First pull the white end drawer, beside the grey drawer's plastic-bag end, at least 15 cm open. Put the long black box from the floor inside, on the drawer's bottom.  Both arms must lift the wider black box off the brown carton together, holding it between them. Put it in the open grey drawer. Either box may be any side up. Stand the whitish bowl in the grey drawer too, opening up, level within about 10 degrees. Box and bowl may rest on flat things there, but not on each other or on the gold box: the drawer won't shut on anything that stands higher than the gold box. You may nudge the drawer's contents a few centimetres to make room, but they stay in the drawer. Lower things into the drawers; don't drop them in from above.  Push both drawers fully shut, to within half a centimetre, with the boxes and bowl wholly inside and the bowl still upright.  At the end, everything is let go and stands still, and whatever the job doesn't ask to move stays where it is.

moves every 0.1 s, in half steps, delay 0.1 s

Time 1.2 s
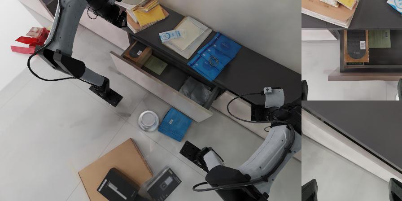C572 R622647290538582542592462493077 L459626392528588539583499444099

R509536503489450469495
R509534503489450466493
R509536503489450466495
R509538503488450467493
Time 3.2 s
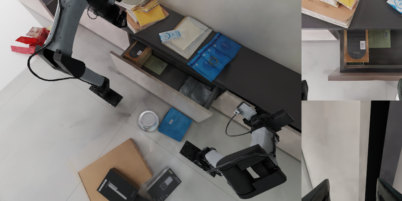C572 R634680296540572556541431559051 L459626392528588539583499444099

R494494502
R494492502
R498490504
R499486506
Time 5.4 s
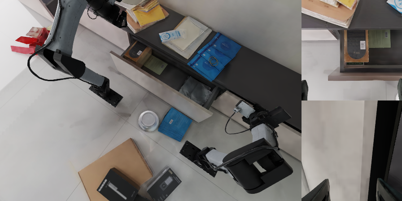C572 R636684300540572556540431560051 L459626392528588539583499444099

R521514524
R522516526
R522520526
R524520529
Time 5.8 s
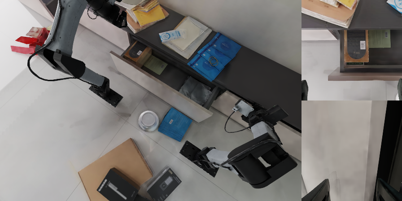C572 R638688302540573556540431560051 L459626392528588539583499444099

R508522512491502508500
R500500500500500500500
R500500500500500500500
hold
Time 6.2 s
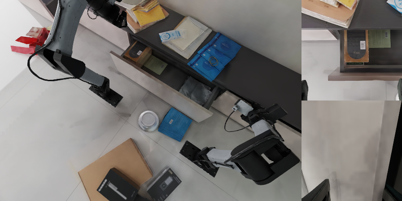C572 R638690303539575554542433562050 L459626392528588539583499444099

hold
hold
R492512491487500509500
R483522482472498519500
R484518479465498523500
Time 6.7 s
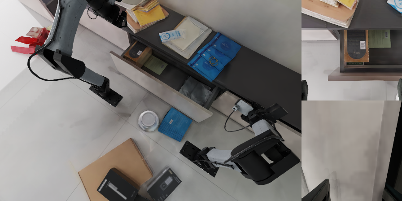C572 R638690302537577552543436563050 L459626392528588539583499444099

R484520479462498523500
R486522478459498525500
R483522475456498527500
R477522462456498527500
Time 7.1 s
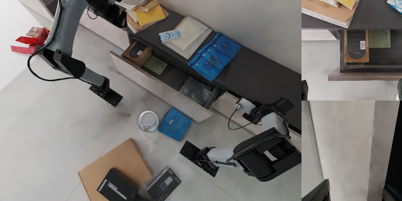C572 R635689300527588539550453573050 L459626392528588539583499444099

R470520448456498527500
R462518432454498528500
R456514419452498529500
R453512416458498523500
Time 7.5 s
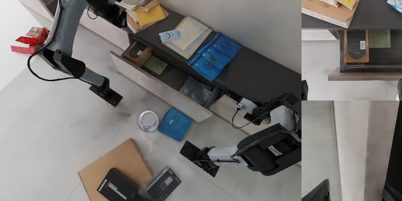C572 R630688293510598516556481581050 L459626392528588539583499444099

R453508416465498519500
R454510417476498511500
R455510415484498506500
R448510407489496505500
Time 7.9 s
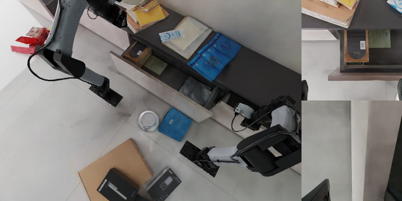C572 R624688284501600503556497583050 L459626392528588539583499444099

R444510402489496505500
R444510405489498505500
R447510413489498505500
R460508433489498505500
